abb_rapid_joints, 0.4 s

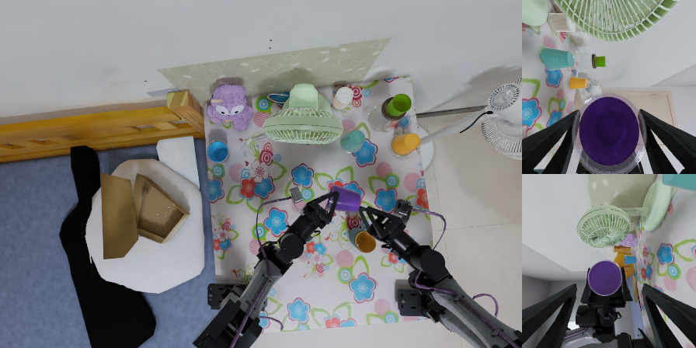R joints 34 78 18 58 -12 90, 291 -68 212, 69 73 -3, -3 -2 -100, 83. L joints -40 91 29 60 2 -90, 331 26 217, 74 -67 -2, 1 -1 100, 76. Camera 329 162 1057, 7 7 -99, 1 -100 -7
T_ROB_R: MoveAbsJ [34.5,77.8,17.8,58.2,-12.2,90.0], vmax, fine, tool0;
T_ROB_R: g_MoveTo 83.5;
T_ROB_L: MoveAbsJ [-39.8,90.9,29.5,60.3,2.5,-90.2], vmax, fine, tool0;
T_ROB_L: g_MoveTo 76.5;

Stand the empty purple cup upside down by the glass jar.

T_ROB_R: MoveAbsJ [38.2,86.0,24.7,60.4,-7.9,90.1], vmax, fine, tool0;
T_ROB_R: g_MoveTo 83.7;
T_ROB_L: g_MoveTo 75.0;
